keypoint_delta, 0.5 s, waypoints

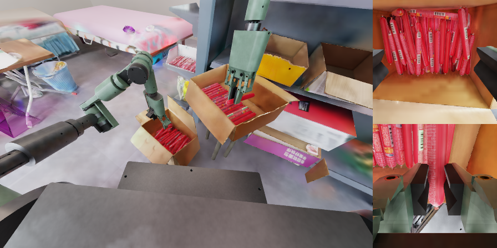R 171 298 352, 0 97 -24, 48 -21 -85, 14. L -140 530 419, 0 100 0, -73 0 68, 75. Base. Head 5 52. Camera 876, 0 79 62, 100 0 0

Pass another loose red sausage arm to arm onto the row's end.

R523539480515492460499492484 L500500500496499503503499497 B500500500 E499499
